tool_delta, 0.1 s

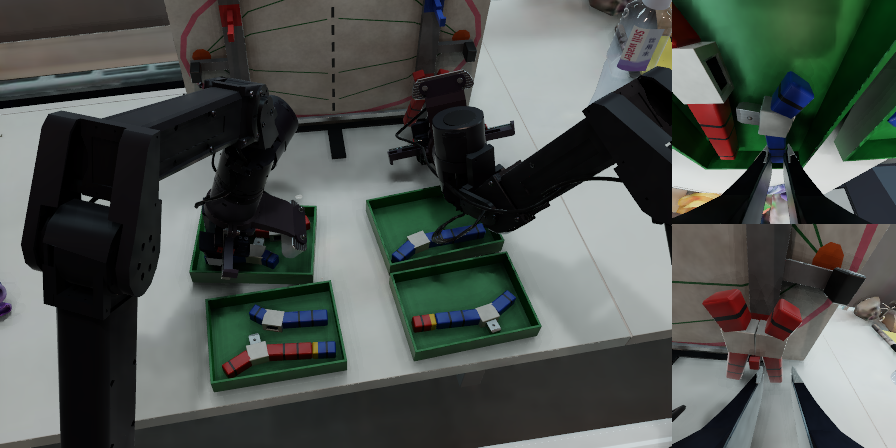R 152 660 700, -2 29 96, 98 -21 8, 28. L -158 693 484, -32 95 -5, 7 -3 -100, 16. Camera 715, 0 79 61, 100 0 0

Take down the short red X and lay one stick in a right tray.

R498498510501498498501 L501498501501500500512
